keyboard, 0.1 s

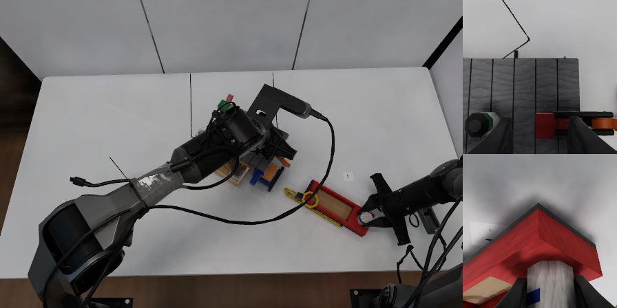R 305 816 210, -49 87 -10, 20 0 -98, 27. L 55 641 344, 26 86 43, 84 1 -54, 33. Camera 861, -2 90 43, 100 2 0

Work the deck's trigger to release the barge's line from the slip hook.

R> d1 x27 L> r1 s1
